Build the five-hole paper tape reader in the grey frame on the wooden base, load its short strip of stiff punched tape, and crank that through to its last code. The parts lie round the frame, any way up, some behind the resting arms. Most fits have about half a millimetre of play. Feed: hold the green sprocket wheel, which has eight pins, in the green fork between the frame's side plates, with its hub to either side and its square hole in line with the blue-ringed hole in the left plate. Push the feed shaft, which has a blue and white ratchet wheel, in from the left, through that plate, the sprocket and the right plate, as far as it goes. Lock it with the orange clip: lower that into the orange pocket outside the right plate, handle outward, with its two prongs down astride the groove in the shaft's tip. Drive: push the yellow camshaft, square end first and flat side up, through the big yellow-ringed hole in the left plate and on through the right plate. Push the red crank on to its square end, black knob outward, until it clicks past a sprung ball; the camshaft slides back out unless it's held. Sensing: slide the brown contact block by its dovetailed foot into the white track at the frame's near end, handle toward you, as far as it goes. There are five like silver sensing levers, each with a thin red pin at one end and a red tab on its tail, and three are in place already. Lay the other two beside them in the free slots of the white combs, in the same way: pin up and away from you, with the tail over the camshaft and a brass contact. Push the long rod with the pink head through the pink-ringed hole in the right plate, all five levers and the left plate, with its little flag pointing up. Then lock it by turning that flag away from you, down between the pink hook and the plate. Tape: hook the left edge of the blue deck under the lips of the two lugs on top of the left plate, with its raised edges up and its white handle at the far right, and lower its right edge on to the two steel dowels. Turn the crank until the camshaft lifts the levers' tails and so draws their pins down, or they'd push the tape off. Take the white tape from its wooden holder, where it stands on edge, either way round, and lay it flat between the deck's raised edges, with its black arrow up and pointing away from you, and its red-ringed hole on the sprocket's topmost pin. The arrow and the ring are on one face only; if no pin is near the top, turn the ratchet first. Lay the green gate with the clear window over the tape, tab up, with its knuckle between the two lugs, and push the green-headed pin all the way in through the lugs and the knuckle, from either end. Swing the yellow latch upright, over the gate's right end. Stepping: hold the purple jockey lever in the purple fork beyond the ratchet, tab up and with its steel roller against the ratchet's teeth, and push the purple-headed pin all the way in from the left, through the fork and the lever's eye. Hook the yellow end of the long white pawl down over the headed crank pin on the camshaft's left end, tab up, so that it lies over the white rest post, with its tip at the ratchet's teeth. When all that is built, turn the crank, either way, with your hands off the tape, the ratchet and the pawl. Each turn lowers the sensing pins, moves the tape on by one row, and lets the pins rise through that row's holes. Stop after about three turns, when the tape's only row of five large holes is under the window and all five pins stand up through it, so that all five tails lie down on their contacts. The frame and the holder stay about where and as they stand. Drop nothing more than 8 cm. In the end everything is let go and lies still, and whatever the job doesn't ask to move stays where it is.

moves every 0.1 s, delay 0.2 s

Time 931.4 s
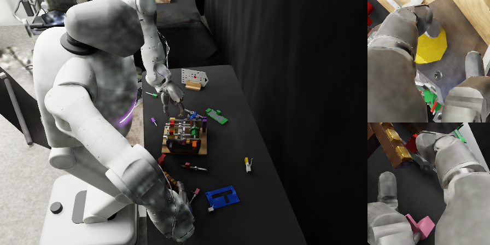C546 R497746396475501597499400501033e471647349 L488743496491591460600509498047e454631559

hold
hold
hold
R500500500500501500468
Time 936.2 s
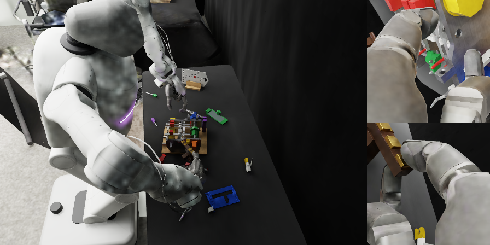C546 R514713412493495600489401494010e464627343 L491731494480576439591538516038e446628565

R507490508501503499493 L502496499497497503500
R507490508501502499493 L501496499497498503500
R507490508501502499493 L501496499497498504500
R507491508501503499493e497501497 L501496499498497504500
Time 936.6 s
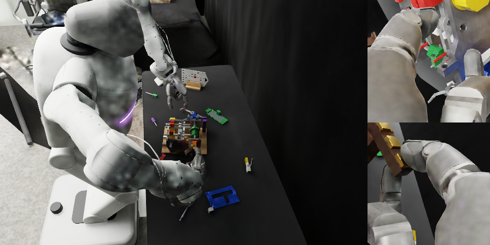C546 R517709415497494600487401493010e463626343 L492729493479572435589542518038e445628565

R507491508502503499493e497502497 L501496499498497503500
R505493506 L501497499498498502500
R505494506501502499493 L501497499497498502500
R506492508501503499493 L501496499497498503500
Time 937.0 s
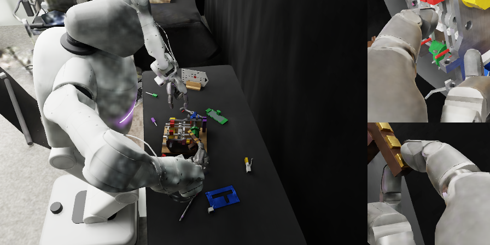C546 R519706418500492600486401492010e463626343 L492728493478570432586547520038e445628566

R507491509501503499493 L501496499497497504500
R507491509501503499493 L502496499497497504500
R506491509501503499493 L502496500497498503500
R507491508502503499493 L501496499497497503500
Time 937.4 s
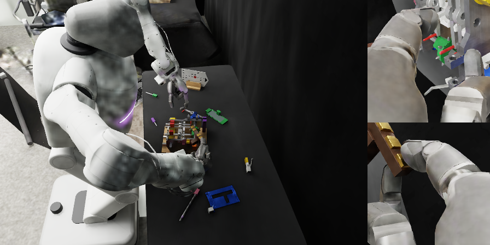C546 R522702422504491599484402491010e463625343 L493726492477565427582553521038e444628566

R507491508502503500493 L501497499497497504500
R504494507 L500498499498498503500
R504494507501502499493 L501497499498498502500
R506492509501504499493 L501497499497498503500
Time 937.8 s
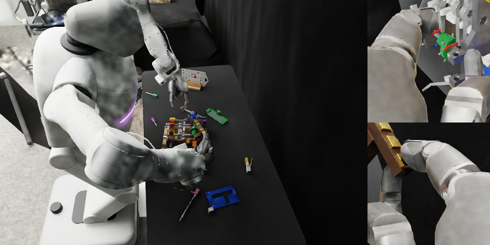C546 R524699425508489599483402490010e464624344 L494724492477561424579557522038e443628567

R506492510501504500493 L501497499497498503500
R506492510501503500493 L501496499497497503500
R506492510502503500493 L501496500497497504500
R506492510502503500493 L501497500497498504500
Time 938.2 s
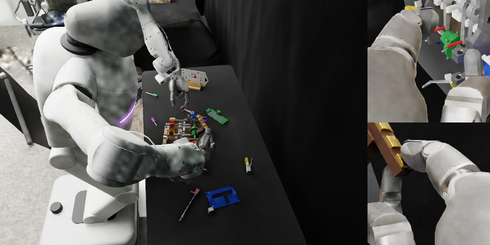C546 R527696429513487598482402490010e465623345 L494723492477557421576561522038e443628567

R505493510501503500493 L502497499497498503500
R504495507 L501497499498498502500
R504495508501503500493 L501497499498498503500
R504494511501504501493 L501497499497498504500
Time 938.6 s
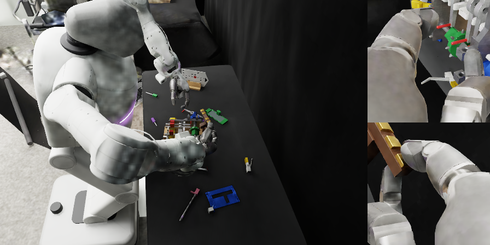C546 R529693433517485597482402488010e466622346 L495721492477552418572566522038e442628567

R504494512501503501493 L501497499497498503500
R504494512502503500493 L501497499497497503500
R504495512502503500493 L501497499497497503500
R504495511501504501493 L501497499497498503500
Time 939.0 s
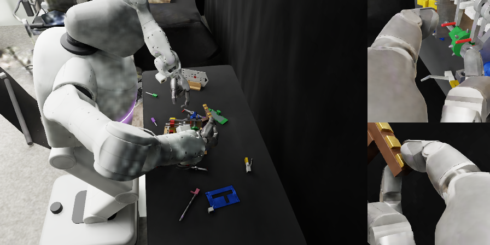C546 R531690437522484596482402488010e468622348 L495720491477548415568570521038e442628567

R504494511501504501493 L501497499497498504500
R503496509 L501498500497498503500
R502498510501502501493 L501498500497498502500
R502498512501503502493e504505503 L501497499497497503500
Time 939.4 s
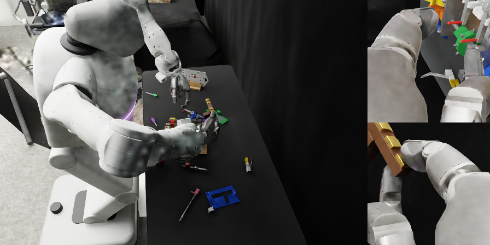C546 R532688442527482595483402487010e470622350 L496719491478543412564574520038e442628567

R501498513501503501493e505505503 L501497499497497503500
R501498513502503501493 L501497499497498503500
R501498514501503502493 L501497499497498504500
R502498514501503502493 L501497499497498504500
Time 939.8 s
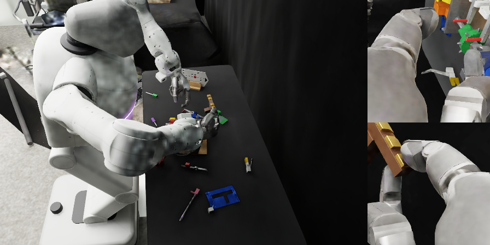C546 R533687448532481593484402486010e472623352 L496717490479538410560578519038e441628568

R501498514501503502493 L501497499497498503500
R501499509 L501498500498498502500
R498502508501502501493 L501498500497498503500
R496505511501502502493 L501497499497497503500
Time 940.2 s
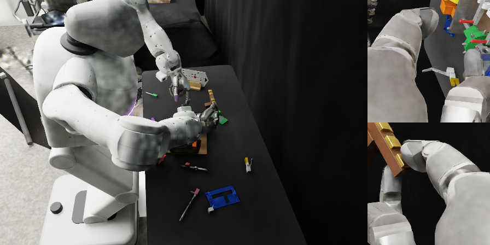C546 R534686453536481591486402485010e475624356 L497716490480533408556581517038e441629568

R495507512500502502493 L501497499497497503500
R496506512501502502493 L501497499496498504500
R495506512501501502493 L501497499497498504500
R496505510500502502493 L501497499497498503500
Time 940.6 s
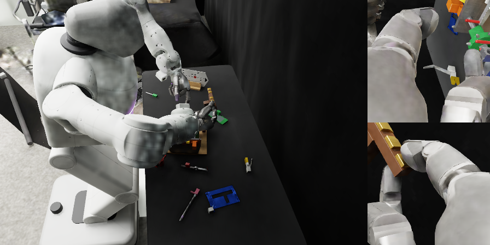C546 R532689458540481590489402485010e477625358 L497715490482527405551585515038e441629568

R496505509 L501497499497498502500
R497504508501501501493 L501498499498498502500
R499502504e501507499 L502496499495496505500
Re499505497 L503494498492494508500
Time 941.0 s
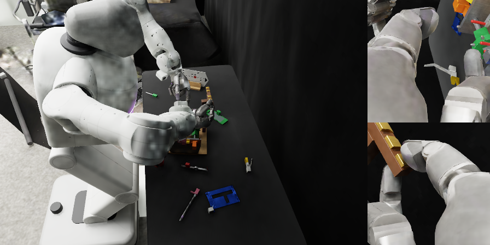C546 R530691462542482589491402484010e479627361 L498713489484523404547587513038e441629568

L503494498492495508500
L502494498493495507500
L502495498494495506500
L502496499494496505500
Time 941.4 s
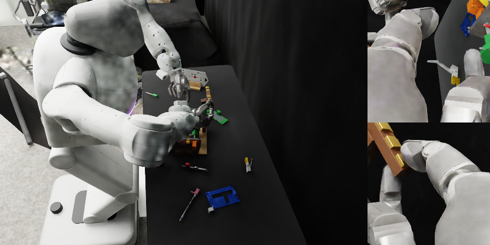C546 R530691462542482589491402484010e480628361 L499711489490510401536593506038e440630568

L501496499494497505500
L501498499497498503500
L501498499498498503500
L501497499496497504500
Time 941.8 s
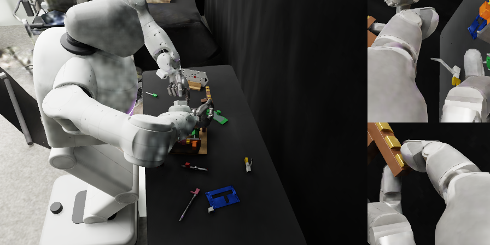C546 R530691462542482589491402484010e480628361 L500709488494502400530595501038e440631568

L501497499495497504500
L501497499496497504500
L501497499496497504500
L501497499496497503500
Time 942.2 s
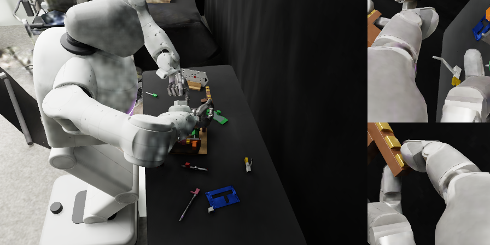C546 R530691462542482589491402484010e480628361 L500708488499496400524597496038e440631568

L502498499496497503500
Re498505496 L502497499496497504500e503499498
Re498505496 L501497499496497504500
L502496498496498503500
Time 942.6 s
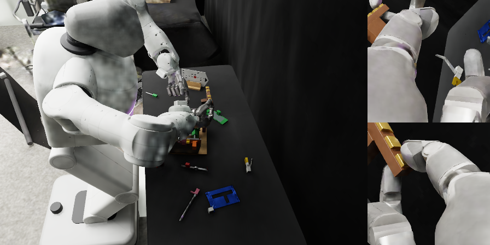C546 R530691462542481589491402484010e479629361 L501707488504490401519598491038e440632568

L501497498496497504500
L501498499496497504500
L501499500497499502500
hold
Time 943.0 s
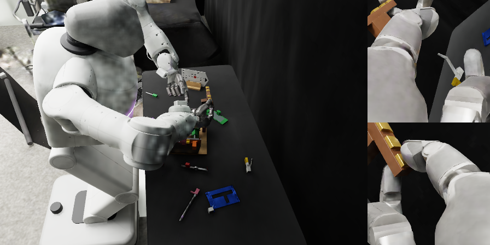C546 R530691462542481589491402484010e479630360 L501705487509485402514598486038e440632568

hold
hold
L502497498495496505500
L504493497489492510500
L503492496488491511500
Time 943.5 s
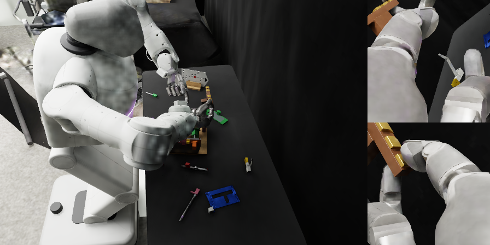C546 R530691462542481589491402484010e479630360 L502705487511482402512598483038e440632568

L503493497488491510500
L504494497488491510500
L504494497488491511500
L503494497488491510500
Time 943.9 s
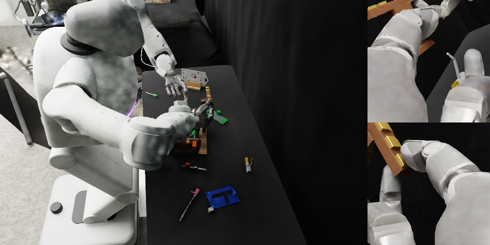C546 R530691462542481589491402484010e479630360 L504701486528468410500594466038e440634568

L503494497488491510500
L504494497488491510500
L504494497488491510500
L504495497488491510500
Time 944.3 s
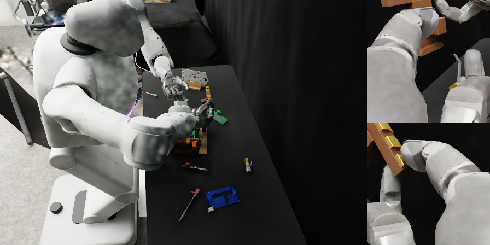C546 R530691462542481589491402484010e479630360 L506698484548457424491584447038e439636568

L504495497488491510500
L503496496488490510500
L503496496488490510500
L504496497488491511500
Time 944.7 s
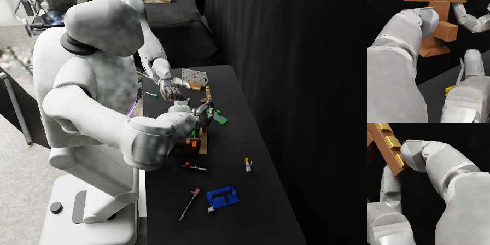C546 R530691462542481589491402484010e479630360 L508696483566453441488571430038e439639568

Re498505497 L504496497488490511500
Re498505496 L502498498494495505500
L502499498494495505500
L503497497491492508500
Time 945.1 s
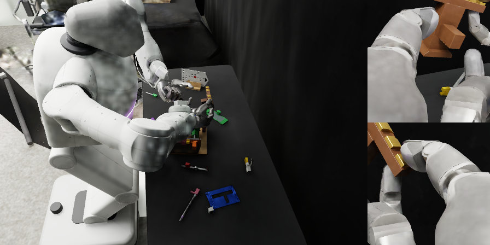C546 R530691462542482589491402484010e479631359 L509695482578455457488558419038e439641568

L501498497494495506500
L502499498494495506500
L503499498492493507500
L502498497493494506500
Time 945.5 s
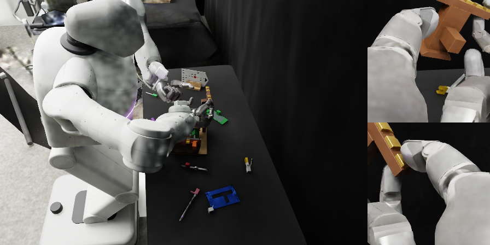C546 R530691462542482589491402484010e479631359 L511694481586459470491547412038e439642567

L502499498493494507500
L502499498493493507500
L502499498494494506500
L501500498496496504500
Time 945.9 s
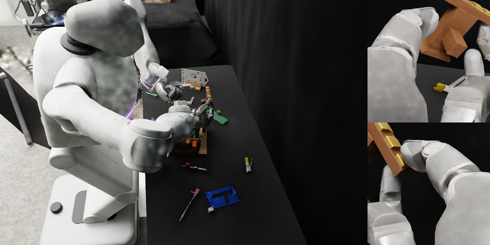C546 R530691462542482589491402484010e479631359 L512693480593466483497536407038e440644566

L502500498495496505500
L503500498493494507500
L502500498493494506500
L501500498496496504500
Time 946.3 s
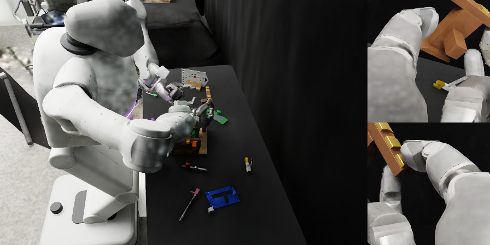C546 R530691462542482589491402484010e479631359 L513693480596472492500529404038e441645566

L501501498497496504500
L501502498495495505500
L501503498494495506500
Re498504497 L501503498495496506500
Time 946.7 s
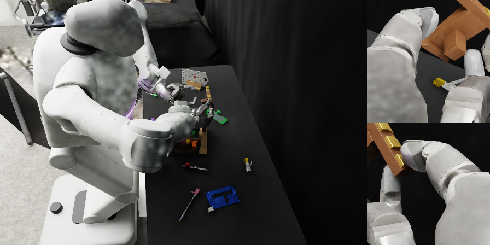C546 R530691462542482589491402484010e479631359 L513693479598479501506522403038e442647564

Re498504497 L501501499497498503500
hold
hold
hold
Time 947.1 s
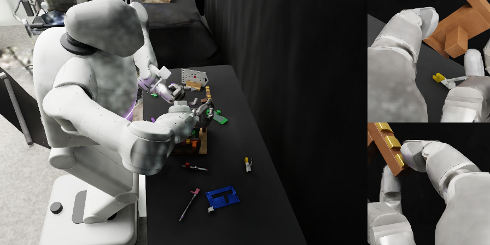C546 R530691462542482589491402484010e479632358 L514694479599485507509517402038e443649563

L502504497500499500493
L505506494500499500493
L505506494
L505506495
L505506495
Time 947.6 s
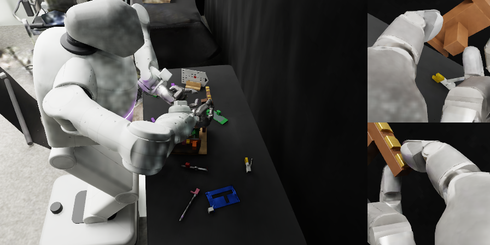C546 R530691462542482589491402484010e479632358 L515696477599485508510517402031e444650562

L504505495499499500500
L502503497
L503502498
L504502498
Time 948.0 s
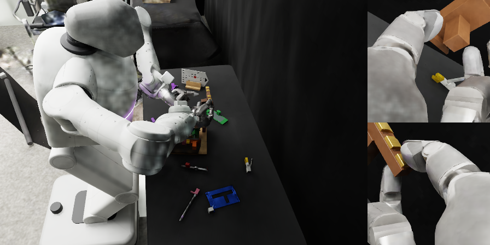C546 R530691462542482589491402484010e479632358 L517698475599485509511516402031e447652559

L504503497
L504503497
L503502498
L502502498500499500500
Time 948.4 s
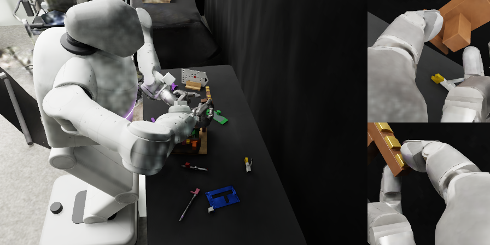C546 R530691462542482589491402484010e479632358 L519699474598485509511516402031e448653558

L502502498
L503502498
L502501499
L502500499
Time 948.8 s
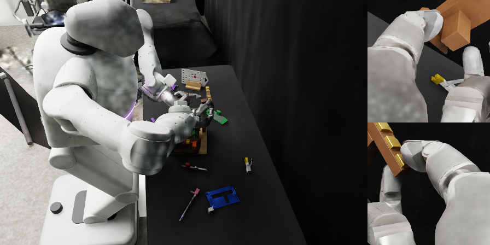C546 R530691462542482589491402484010e479632358 L520700474598485510512516402031e449654557

L503501499
L503501500
L503500500
L503500499
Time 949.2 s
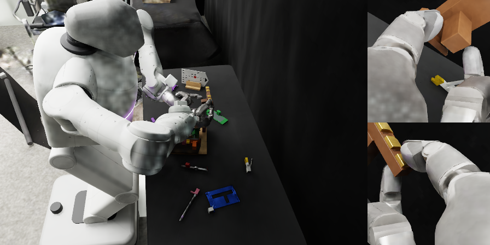C546 R530691462542482589491402484010e479632358 L521700473598485510512516402031e449655557

L504500499
L504500499
hold
hold
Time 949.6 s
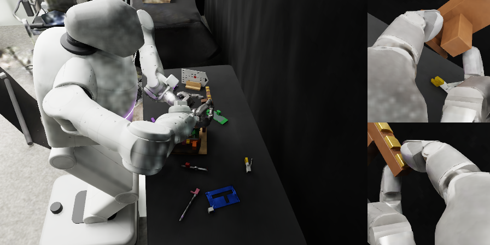C546 R530691462542482589491402484010e479632358 L523700473598485510512516402031e449655556

L500500500500500500470
L500500500500500500470
L500500500500500500489
L500500500500500500489
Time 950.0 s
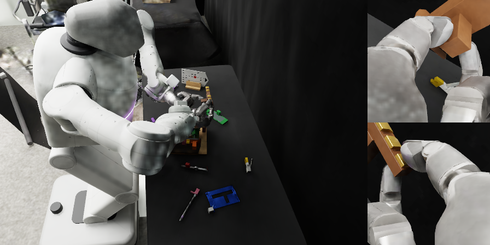C546 R530691462542482589491402484010e479632358 L523700473598485510512516402014e450655556

L500500500500500500489
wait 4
R500500500500500500518
R500500500500500500518
R500500500500500500511
hold
hold
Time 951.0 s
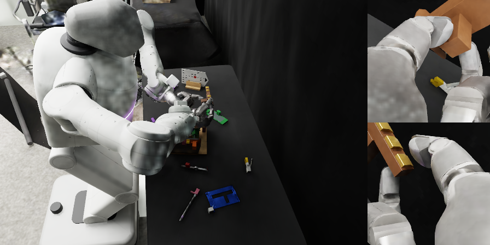C546 R530691462542482589491402484022e478632358 L523700473598485510512516402014e450655556

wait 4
R498501496
R496501492
R496501492
R497501493
R497502494
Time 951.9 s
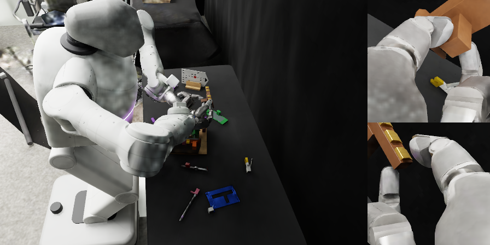C546 R529691459542481589491402484022e477632356 L523700473598485510512516402014e450655556

R497502494
R498501495
R498500495
R498501495
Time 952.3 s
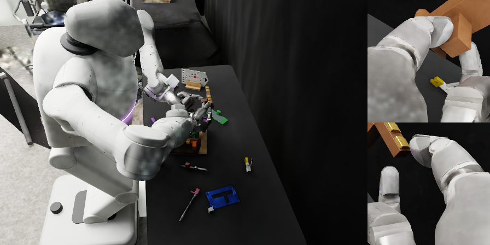C546 R528692457542481589491402484022e476632354 L523700473598485510512516402014e450655556

R498501496
R498500498
R499500498
R499501497
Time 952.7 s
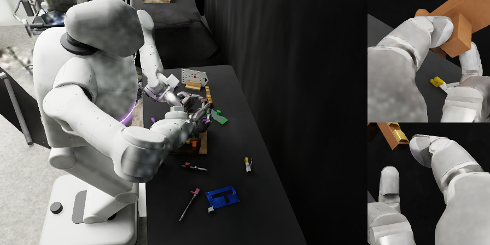C546 R527692455542481589491402484022e475632353 L523700473598485510512516402014e450655556

R498501497
R498501497
R499501496e496504494
R499500497e496504494
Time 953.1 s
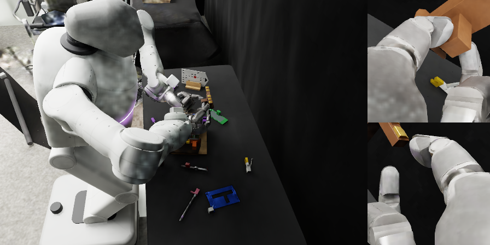C546 R527693454542481589491402484022e474632352 L523700473598485510512516402014e450655556

R498501497
R498501497
R498501497
R498501497
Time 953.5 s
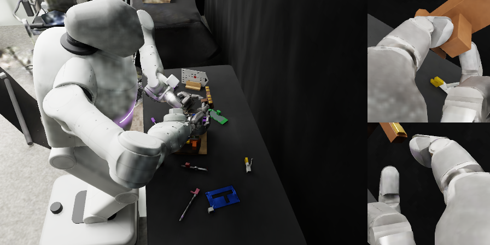C546 R526693453542481589491402484022e472633350 L523700473598485510512516402014e450655556

R499501498
hold
hold
hold
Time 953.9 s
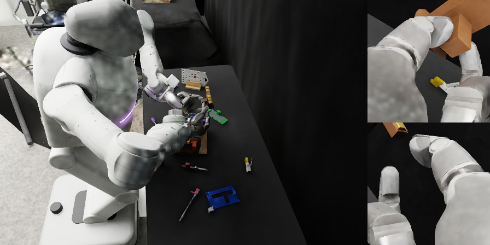C546 R526693452542481589491402484022e472633349 L523700473598485510512516402014e449654557

R495502499500498500526 L498500506
R490504497499496499526 L496499511
R489504496499496499513 L495499513
R490504496500496499500 L495499513
R490505497500495499500 L496499513499501500490
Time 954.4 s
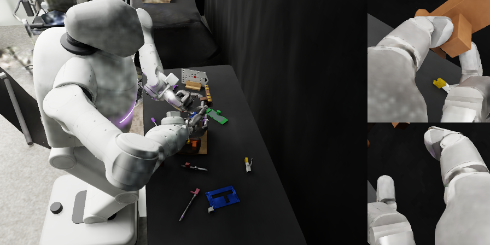C546 R522694451538482591490402484047e471633348 L522700477598485510513516402014e447653559

R489505497500495499500 L496499513
R489504496500496499500 L495500514
R489505496500496499500 L495500513
R490506497499496499500 L495499513
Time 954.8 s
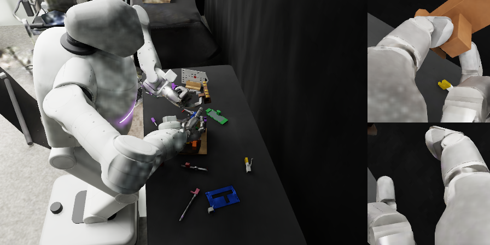C546 R517696449531481593490402484047e469634346 L520699483598485509512515402014e443651563

R490506497499496499500 L494499513
R490506497499496499500 L494499512
R490507497499496500500 L494499512499501500490
R490507497500495500500 L494499512
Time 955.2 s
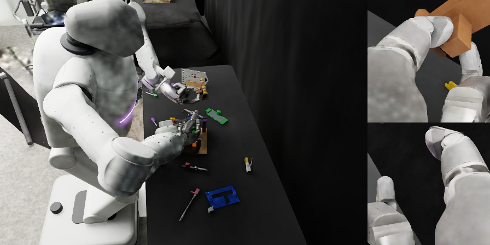C546 R513699448525482595489402484047e467634345 L518699488598486510512515402014e438648566

R490507497499495499500 L494500513
R490507497499496499500 L494499513
R491506497500496500500 L494499512
R491507497499496500500 L493500512
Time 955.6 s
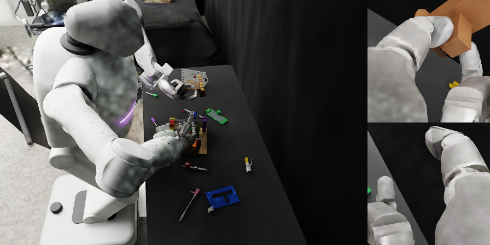C546 R508702447517483597489402484047e467634345 L515699494599486509511514402014e434646569

R491508497498496499500 L493500511499501500490
R491508498499495500500 L493500511
R491508498499495500500 L492501512
R490508497499496500500e497505497 L492501512
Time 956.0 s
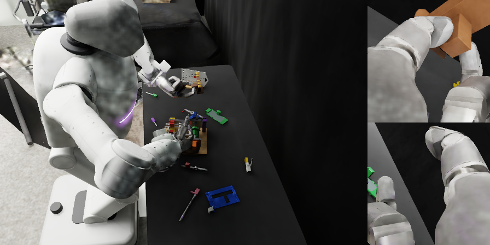C546 R504705446511484598490402485047e466635344 L512699499599486509510513401014e429643571

R491508497499496500500e497505497 L493500511
R491508497499496500500 L493500511499501500490
R491508497499495500500 L492500511
R491508497499495500500 L492501512
